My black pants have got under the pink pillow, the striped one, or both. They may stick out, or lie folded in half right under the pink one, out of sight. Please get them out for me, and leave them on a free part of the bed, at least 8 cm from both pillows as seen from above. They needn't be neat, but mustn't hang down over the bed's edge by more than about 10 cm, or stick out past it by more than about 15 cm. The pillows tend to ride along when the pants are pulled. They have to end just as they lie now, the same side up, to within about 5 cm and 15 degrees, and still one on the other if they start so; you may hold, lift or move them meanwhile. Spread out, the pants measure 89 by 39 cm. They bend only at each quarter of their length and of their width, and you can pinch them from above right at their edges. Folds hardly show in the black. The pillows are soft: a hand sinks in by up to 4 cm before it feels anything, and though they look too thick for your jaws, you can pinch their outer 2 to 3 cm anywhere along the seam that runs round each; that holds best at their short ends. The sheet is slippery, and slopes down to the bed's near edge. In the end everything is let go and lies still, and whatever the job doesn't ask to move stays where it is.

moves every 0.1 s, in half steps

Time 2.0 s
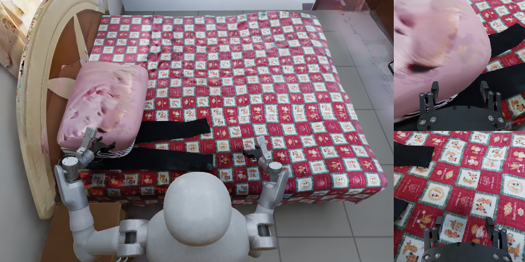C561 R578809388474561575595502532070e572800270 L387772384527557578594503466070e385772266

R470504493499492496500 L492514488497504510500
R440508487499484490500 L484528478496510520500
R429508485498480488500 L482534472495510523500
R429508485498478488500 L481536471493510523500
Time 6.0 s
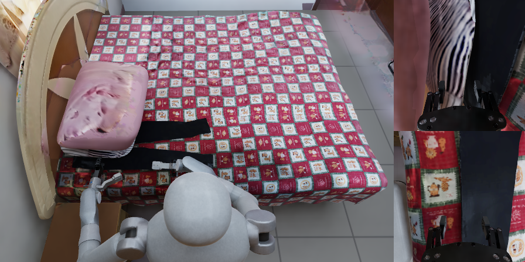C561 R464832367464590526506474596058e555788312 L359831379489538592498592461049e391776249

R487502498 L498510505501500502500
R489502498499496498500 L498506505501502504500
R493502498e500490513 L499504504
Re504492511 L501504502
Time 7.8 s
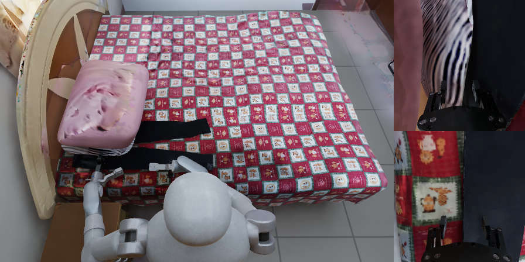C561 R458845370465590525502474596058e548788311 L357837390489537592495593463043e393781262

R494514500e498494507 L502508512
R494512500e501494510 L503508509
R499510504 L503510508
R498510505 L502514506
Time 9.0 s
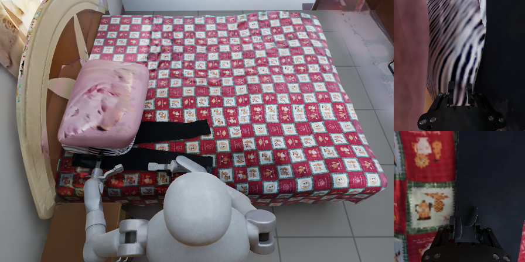C561 R456847372464589526503473596029e546787312 L356835395489535593495593465020e394782266

R503508490 L504524488494500500481
R504508494 L504524488
R504508494 L504524488493500498490
R504508494 L504524488493500498490
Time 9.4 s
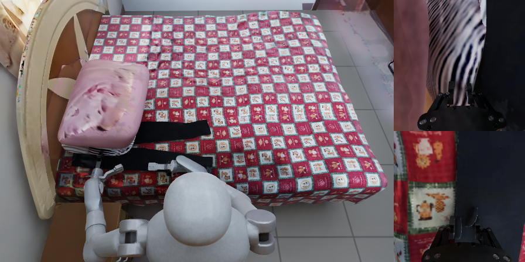C561 R456847371464590526503473596029e547787312 L356835395488535593495593464020e393782266

R504508494 L504524488
R504508494 L504524488
R504508494 L504524488
R504508494 L504524488
R504508494 L504524488
R504508494 L504524488
R504508494 L504524488
R504508494 L504524488
R504508494 L504524488
R504508494 L504524488
R504508494 L504506492
R504508494 L505488496
R504506494 L504474499
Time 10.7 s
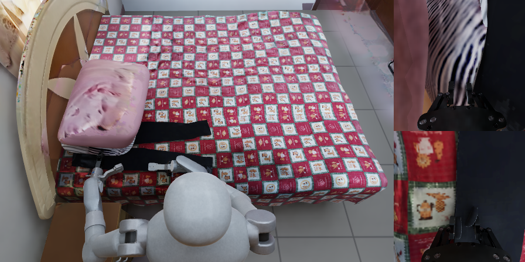C561 R456848371464590525502474596029e547787312 L357834394489537592496593462020e393781265

R503506497 L501462504
R501504497 L497450510
L496442514
L498436518
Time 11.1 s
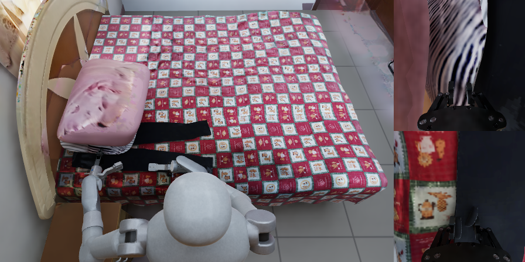C561 R456848371464590525502474597029e547787312 L358828395489540591496591459020e391779263

L496434520507500502490
L496450514507500502490
L494470508
L496482506
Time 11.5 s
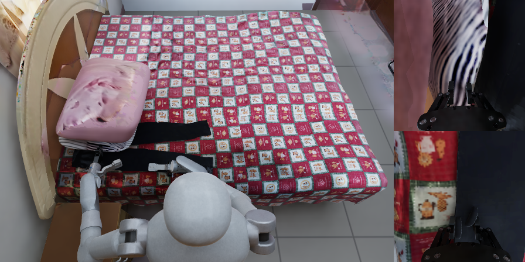C561 R456848371464590525502474597029e547787312 L358823396489539591496592460020e390778263

L496484506
L496484506
L496484506
L496484506
L497488503
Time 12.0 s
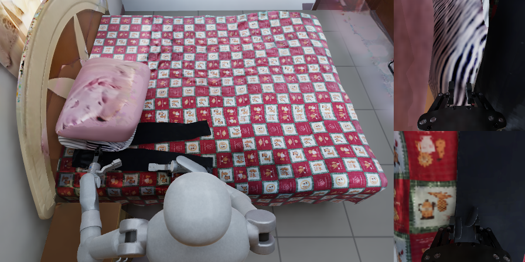C561 R456848371464590525502474597029e547787312 L358822397489538592496592461019e390778263

L499492503
hold
hold
hold
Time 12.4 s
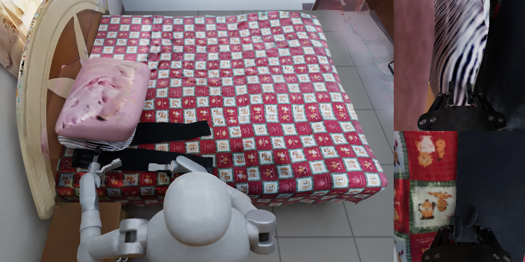C561 R456848370464590525502474597029e548787312 L358821397489538592496592462019e390778263

R526492491
R554484479
R546486486
R546488492
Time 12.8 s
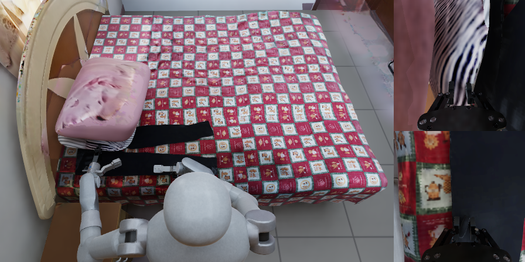C561 R465847367465590524502475597015e556789311 L358821397489538592496592462019e390778263

R556482489503498501485
R555486494503500501485
R556488497503500501486
R563488499
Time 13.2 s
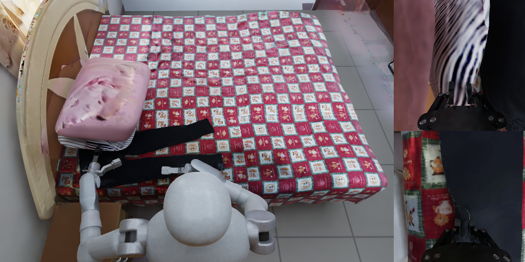C561 R475846365465590524502475597013e566790309 L358821397489538592496592462019e390778263

R569490503
R569490503
R572490505
R572490507e553498471
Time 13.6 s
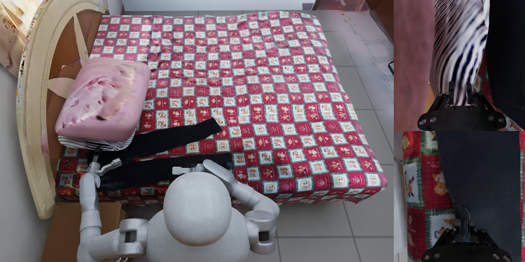C561 R492846365465590524501475597012e580789305 L358821397489538592496592462019e390778263

R545492508e530502477
R544492506
R557490506
R575492508
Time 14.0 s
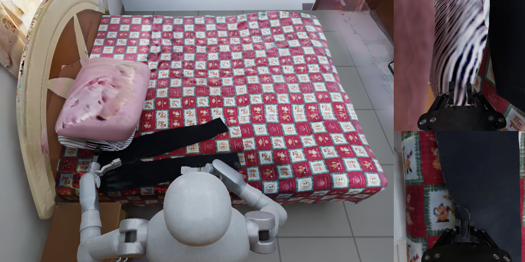C561 R503845365465590524502475597012e588788300 L358821397489538592496592462019e390778263

R547492507
R547492507
R557488506
R575490510
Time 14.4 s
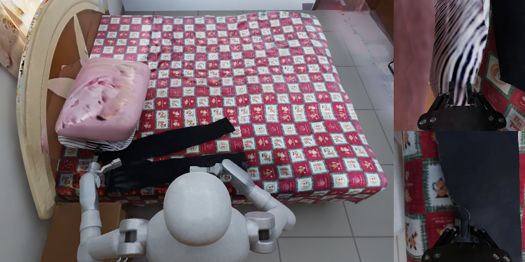C561 R515845365464590524501475597012e596785296 L358821397489538592496592462019e390778263

R548492509
R546492509
R556490508
R574490512
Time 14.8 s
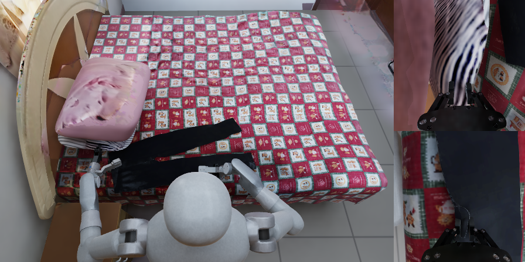C561 R526845365464590524501475597012e603782292 L358821397489538592496592462019e390778263

R548490511
R546490511
R556490510
R573490515
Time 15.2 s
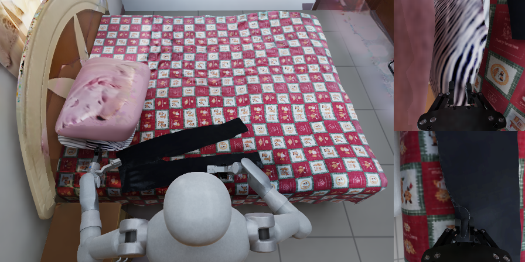C561 R538845366464590524501475597012e610777288 L358821397489538592496592462019e390778263

R549492513
R549492513
R559490511
R575492514
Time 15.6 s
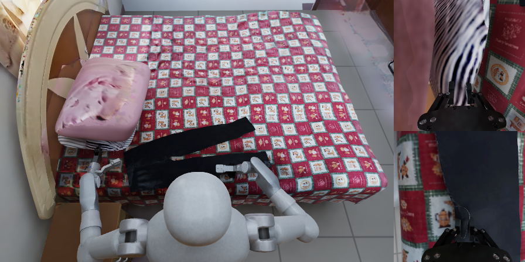C561 R548845366464590524501475597012e614773285 L358821397489537592496592462019e390778263

R549492513
R547492513
R558490514
R575492514
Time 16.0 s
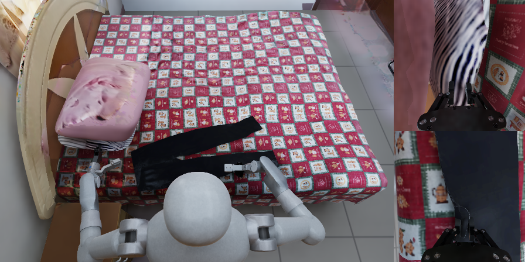C561 R561845368464590524501475597012e618768282 L358821397489538592496592462019e390778263

R549492513
R546492511
R555490513
R574490517
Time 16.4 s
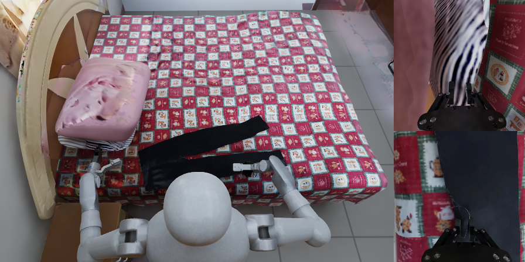C561 R573845368464590524501475597012e621764280 L358821397489538592496592462019e390778263

R548490515e504494492
R549490513e504496492
R555492511
R572492513
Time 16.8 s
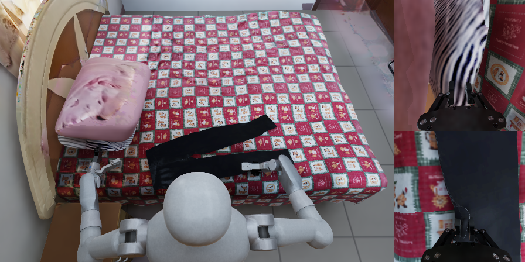C561 R585844369464590524501475597012e623762279 L358821397489538592496592462019e390778263

R547492513
R547490513
R556488514
R569488516
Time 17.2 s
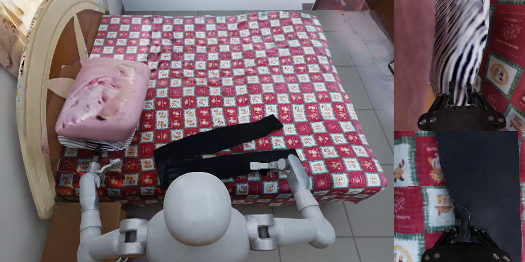C561 R595845370464590523501475597012e624760279 L358821397489538592496592462019e390778263

R546488516
R537488515
R533490516
R535490515
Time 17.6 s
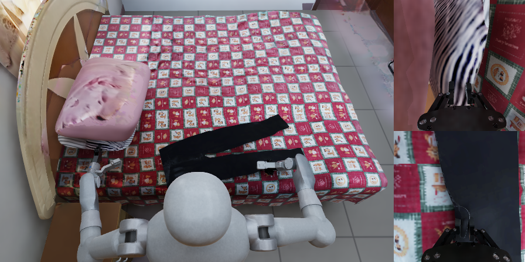C561 R605844371464590524502475597012e624759280 L358821397489538592496592462019e390778263

R525490512
R518492510
R517492511
R512492511
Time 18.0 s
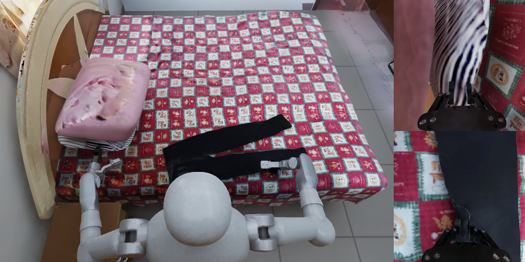C561 R610844371465590524502475597012e624759281 L358821397489538592496592462019e390778263

R508494510
R508494510
R508494510
R510494509e505488507
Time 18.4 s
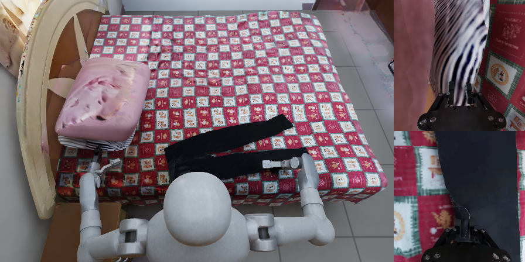C561 R612844372465590524502475597012e624759281 L358821397489538592496592462019e390778263

R505494509e505488507
R503492508
R498494507
R498494507
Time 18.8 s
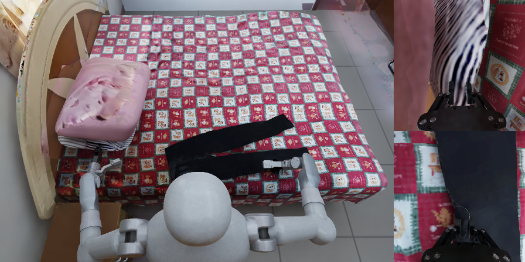C561 R612844372465590524502475597012e624758282 L358821397489538592496592462019e390778263

R496494508
R496494508
R496494508
R498494505
R498496505
R499496503
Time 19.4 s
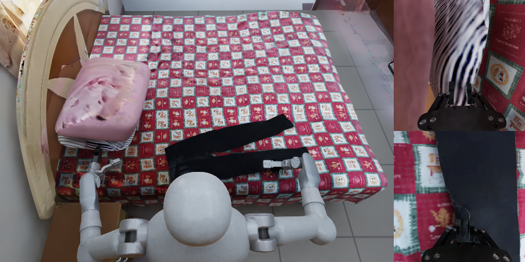C561 R612843372465590525502474597012e624758282 L358821397489538592496592462019e390778263

R499498503
hold
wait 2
R511500507 L500520494
R524502513 L502540489
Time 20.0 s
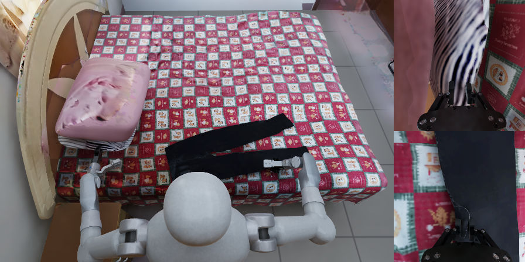C561 R614843374464590525502474596012e624758283 L358822397489537592495593463019e390778263

R530504513 L503554484
R527504512 L502556482
R517504507 L502540487
R514506504 L500532489
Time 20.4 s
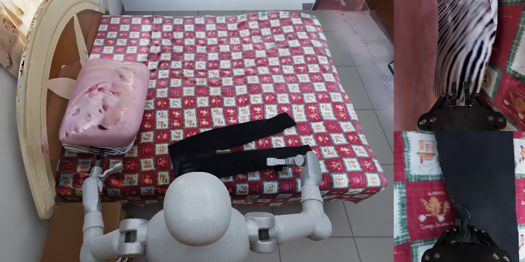C561 R618843376464590526502473596012e622760286 L358830394489536592495593463006e392780263

R515508501 L502530493500500500489
R516508503 L504542486
R513508500e502492512 L504532488
R500500500500500500490 L500500500500500500500
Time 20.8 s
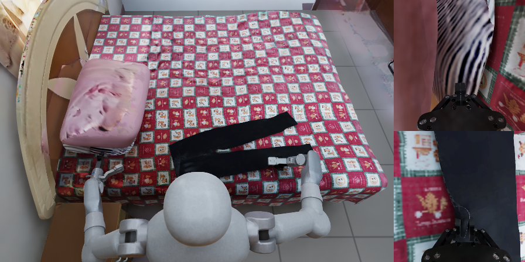C561 R619844377464589526502473596012e622760288 L358833394489535593495593464000e393781263

R500500500 L500500500
L499504498
R501504497 L500514494
R501504497 L500514494
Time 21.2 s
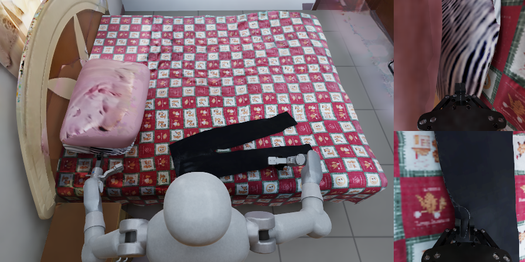C561 R619843378464589526502473596012e622759288 L358831395489534593495594465000e393781264

R501504497 L500512494
R501502497 L502512493
L502514493
L501510496
L501508497
L501504497
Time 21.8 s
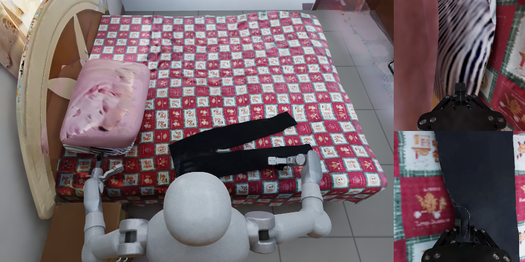C561 R619843378464589526502473596012e622759288 L358832394489535593495593464000e393781264

hold
hold
hold
hold
R499502498500500500530
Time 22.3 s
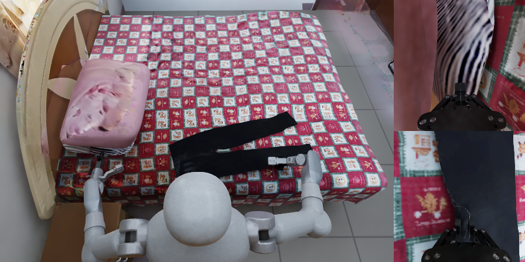C561 R619844378464589526502473596012e622759288 L358833394489536593495593464000e393781263

R499502498500500500530
R500500500500500500524
R499498503501500502507
hold
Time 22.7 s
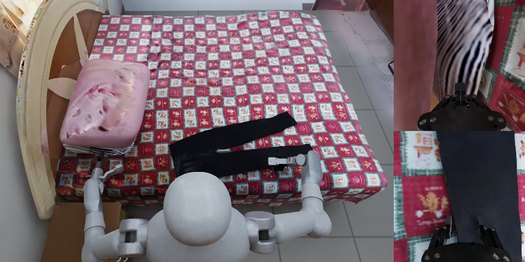C561 R620844377464590526502473596041e622759288 L358833394489536593495593464000e393781263

R499498503
hold
R505472496 L503488473
R511448488 L506476449
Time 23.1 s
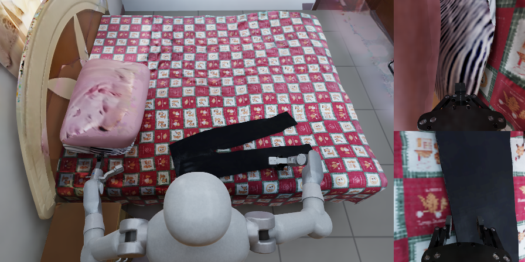C561 R620840377463589526502473596041e623758287 L358830391489535593496593464000e392780260

R515434482499500498508 L505474435498500501515
R510434480499500498508 L506472432498500501515
R506456487499500498505 L505482454498500501512
R505450483499500496512 L504478450498500501530
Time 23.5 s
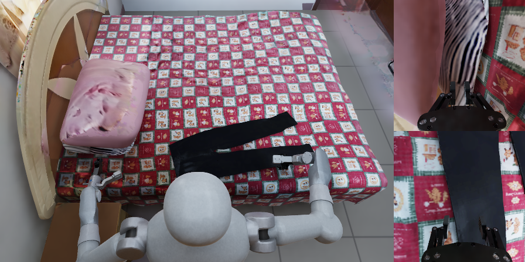C561 R621828374463589526502473596050e627749282 L360825380489535593496593464019e391774247

R495428480499500498511 L506462439499500503528
R501412478499500498517 L506456426499500503540
R498414475497500499512 L509456423498502501531
R501450485499500498507 L504478452497500499521
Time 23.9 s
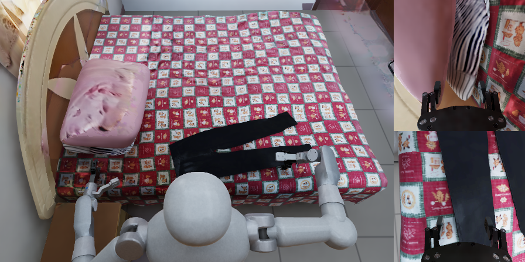C561 R619812371463589527503473596068e631737277 L361815367489535593495593464065e391768234

R506486492 L500498481498500501507
R501502496 L501502496
hold
hold
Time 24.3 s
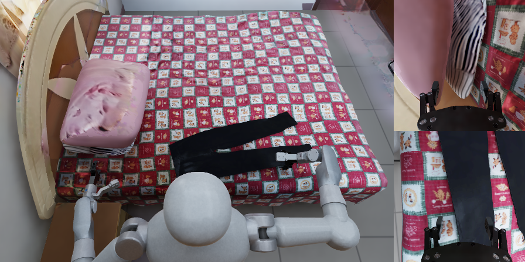C561 R620811370464589526503473596068e631734276 L361816366489536593495593464069e392767233

hold
hold
hold
hold
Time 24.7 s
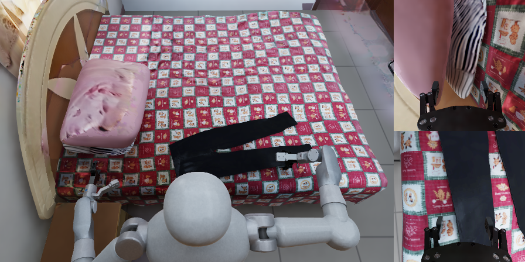C561 R620811370464589526503473596068e631734276 L361816366489536593495593464069e392767233

hold
hold
hold
hold
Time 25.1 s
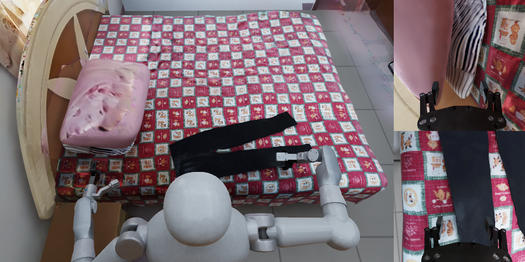C561 R620811370464589526503473596068e631734276 L361815366489536593495593464069e392767233

hold
hold
hold
hold
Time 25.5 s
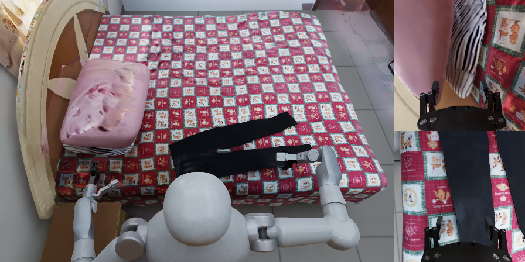C561 R620811370464589526503473596068e631734276 L361815366489536593495593464069e392767233

done
